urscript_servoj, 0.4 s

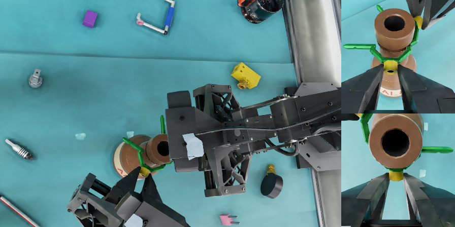R joints 5 6 8 -1 65 7, -53 -52 154, -1 19 -98, 100 1 -1, 13. L joints -34 19 10 -114 -76 61, -90 20 150, 71 -51 -49, -58 -81 1, 13. Camera -114 199 696, 19 -38 -90, -9 -92 37
servoj([0.0876, 0.1062, 0.1398, -0.0155, 1.1390, 0.1222]) # right
rq_move(208) # right
servoj([-0.5959, 0.3376, 0.1777, -1.9929, -1.3310, 1.0710]) # left
rq_move(204) # left

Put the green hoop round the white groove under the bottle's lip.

servoj([0.0876, 0.1062, 0.1398, -0.0139, 1.1380, 0.1222]) # right
rq_move(255) # right
servoj([-0.5539, 0.1808, 0.4089, -1.8496, -1.0606, 1.0954]) # left
rq_move(255) # left
